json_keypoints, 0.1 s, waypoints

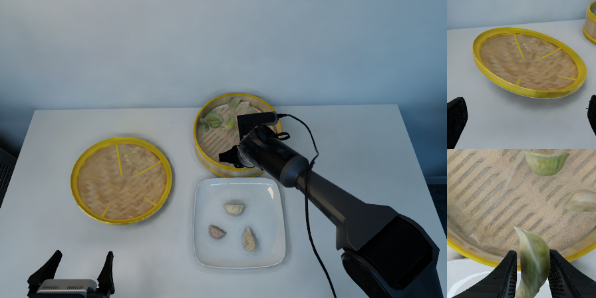R 409 -69 109, 34 1 -94, 6 -100 1, 26. L 174 288 149, 93 -3 -36, -5 -100 -6, 99. Camera 88 -1 773, 46 -1 -89, -4 -100 0
{"right": {"points": [367.9, -70.0, 222.0, 407.7, -46.0, 109.0, 410.6, -91.6, 109.6]}, "left": {"points": [61.9, 291.1, 192.3, 170.5, 228.2, 145.2, 176.7, 347.2, 151.9]}}

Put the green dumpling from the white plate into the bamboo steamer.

{"right": {"points": [408.3, -59.5, 189.7, 447.1, -36.8, 76.5, 449.8, -77.6, 76.7]}, "left": {"points": [61.9, 291.1, 192.2, 170.5, 228.1, 145.2, 176.7, 347.2, 151.9]}}
